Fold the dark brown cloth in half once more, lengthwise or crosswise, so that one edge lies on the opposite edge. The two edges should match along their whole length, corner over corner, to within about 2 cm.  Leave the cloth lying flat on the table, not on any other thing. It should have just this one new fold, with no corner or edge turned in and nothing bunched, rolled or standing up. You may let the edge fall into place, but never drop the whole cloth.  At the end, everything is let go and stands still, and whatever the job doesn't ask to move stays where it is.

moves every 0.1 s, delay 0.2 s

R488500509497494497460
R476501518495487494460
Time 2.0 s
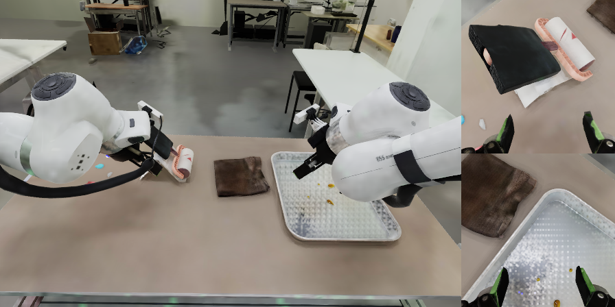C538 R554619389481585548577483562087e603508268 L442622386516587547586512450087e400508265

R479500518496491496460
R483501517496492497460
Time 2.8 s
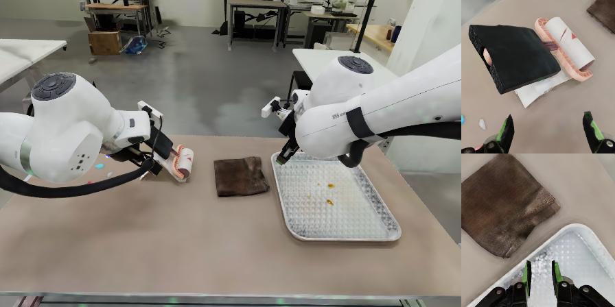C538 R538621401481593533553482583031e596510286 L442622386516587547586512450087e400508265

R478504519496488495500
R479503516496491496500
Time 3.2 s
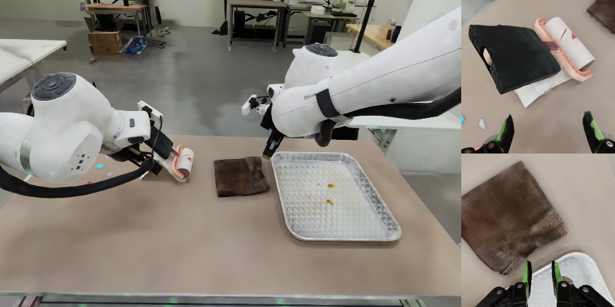C538 R528622408483596524539484591030e590514297 L442622386516587547586512450087e400508265

R480502516496491496500
R483505516496491495500
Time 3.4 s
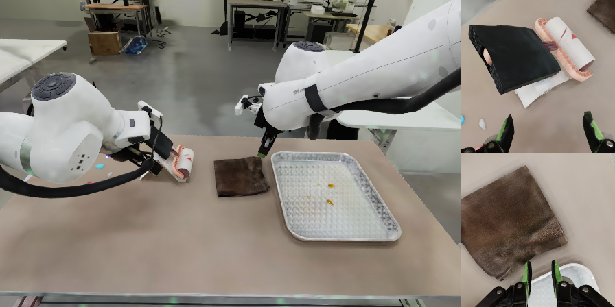C538 R524623411485597519530486594030e588516302 L442622386516587547586512450087e400508265

R485505513495488494500
R483503513496491496500
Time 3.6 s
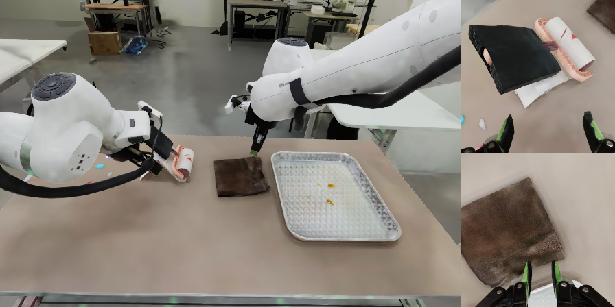C538 R520624414488598515521488597030e584521309 L442622386516587547586512450087e400508265

R487505513497492496500
R491504508497491496500
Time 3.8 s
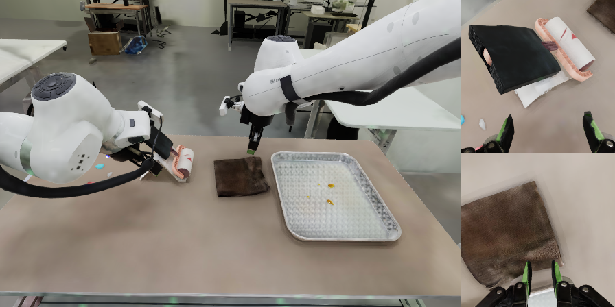C538 R516625417490599511515491598030e582523312 L442622386516587547586512450087e400508265

R488503508496492496500
R491503508497494497500
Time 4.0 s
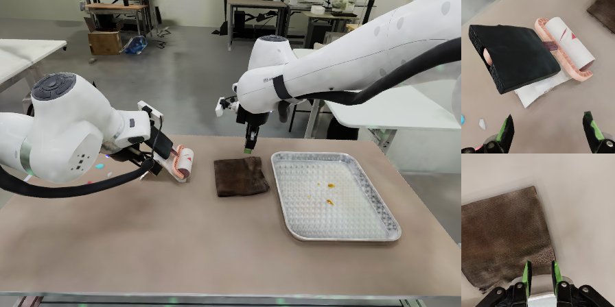C538 R514626418492599509508492599030e580526315 L442622386516587547586512450087e400508265

R495503506497495497500
R495503504498494497500
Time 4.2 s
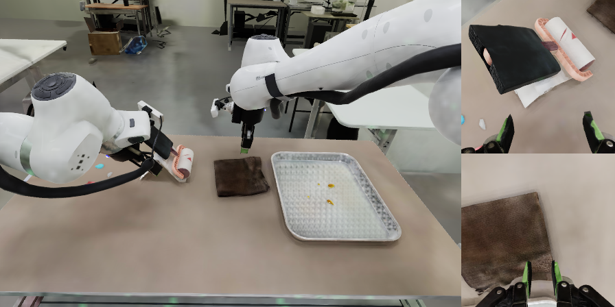C538 R512627420494600506503495600030e578529318 L442622386516587547586512450087e400508265

R495504505498494497500
R495503504498495497500
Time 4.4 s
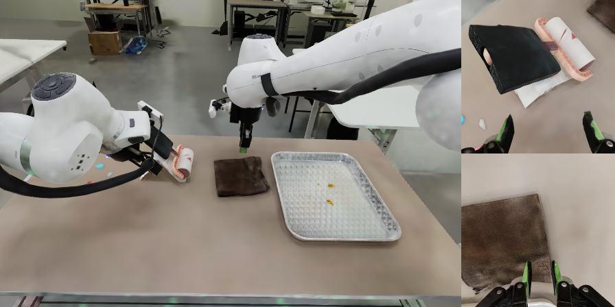C538 R511628421496600504499496600030e576532321 L442622386516587547586512450087e400508265

R496503505497495497500
R497502504498496498500
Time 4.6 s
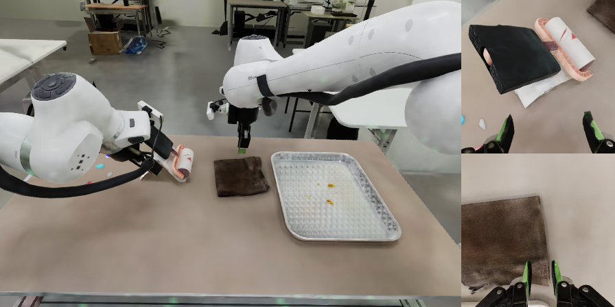C538 R510629422498600502494498600030e575534322 L442622386516587547586512450087e400508265

R498501502
hold
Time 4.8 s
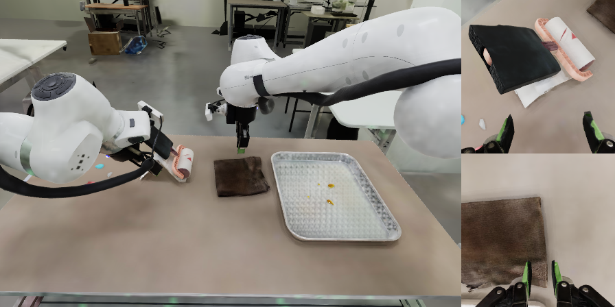C538 R509630422500600500491500600030e574536324 L442622386516587547586512450087e400508265

hold
hold
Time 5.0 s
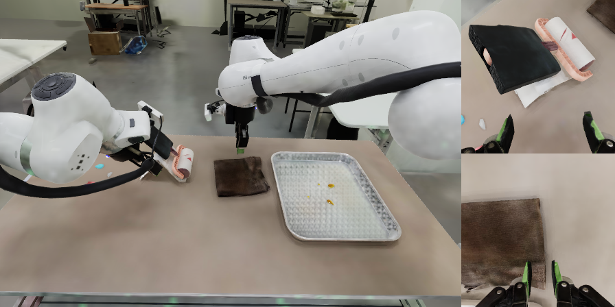C538 R509630423500600500490500600030e573538325 L442622386516587547586512450087e400508265

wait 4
R499509501
R497518501
R496523502
